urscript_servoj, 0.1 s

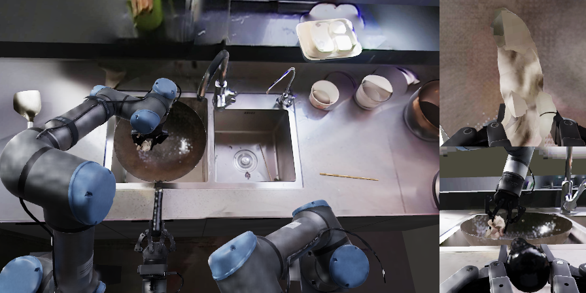R joints 24 -138 -93 -130 24 180, 158 117 259, 100 0 0, 0 -100 0, 36. L joints -112 -124 -96 -74 101 -35, 458 177 202, -30 31 -90, 12 -92 -36, 41. Camera 0 0 1396, 36 -9 -93, -4 -100 8
servoj([0.4239, -2.4122, -1.6185, -2.2664, 0.4232, 3.1363]) # right
rq_move(149) # right
servoj([-1.9517, -2.1668, -1.6683, -1.2901, 1.7575, -0.6096]) # left
rq_move(135) # left

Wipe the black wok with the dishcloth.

rq_move(255) # right
servoj([-1.9586, -2.1613, -1.6936, -1.1875, 1.7625, -0.5724]) # left
rq_move(249) # left
